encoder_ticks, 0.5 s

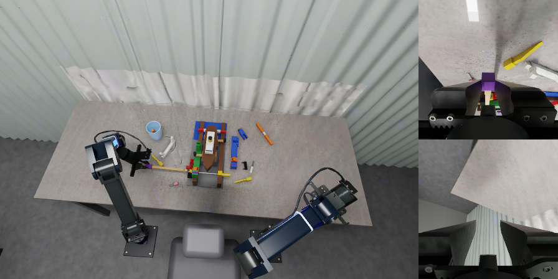R joints -57 52 50 -50 0 0, 138 -469 315, 32 -51 -80, 84 55 -1, 37. L joints 24 128 80 -57 30 118, 331 309 93, -6 -55 -83, 100 -2 -6, 20. Camera -82 -27 1173, 47 2 -88, 4 -100 0
1394,2635,2615,1476,2043,2045,37,2320,3507,2954,1396,2392,3394,20

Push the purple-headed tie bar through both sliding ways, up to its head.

1394,2635,2615,1476,2043,2045,38,2317,3550,2951,1384,2423,3411,0
